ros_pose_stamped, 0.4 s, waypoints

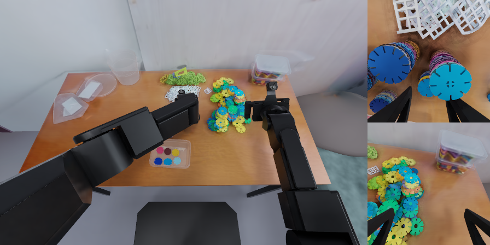R 605 -277 130, 85 -10 -52, -2 -99 17, 99. L 568 18 32, 10 2 -100, 16 -99 0, 46. Base. Camera 219 25 641, 50 0 -87, 0 -100 0
right_pose: {position: {x: 0.6047, y: -0.2775, z: 0.1301}, orientation: {x: 0.872, y: 0.035, z: 0.483, w: 0.079}}
right_gripper: {position: 0.0994}
left_pose: {position: {x: 0.5684, y: 0.0177, z: 0.0323}, orientation: {x: -0.995, y: -0.082, z: -0.049, w: 0.006}}
left_gripper: {position: 0.0462}
base: {forward: 0.0000, left: 0.0000, turn_left: 0.000}

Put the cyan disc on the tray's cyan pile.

right_pose: {position: {x: 0.6047, y: -0.2775, z: 0.1303}, orientation: {x: 0.872, y: 0.035, z: 0.482, w: 0.078}}
left_pose: {position: {x: 0.5683, y: 0.0178, z: 0.0315}, orientation: {x: -0.995, y: -0.083, z: -0.049, w: 0.006}}
left_gripper: {position: 0.0424}
base: {forward: -0.0003, left: 0.0000, turn_left: 0.000}
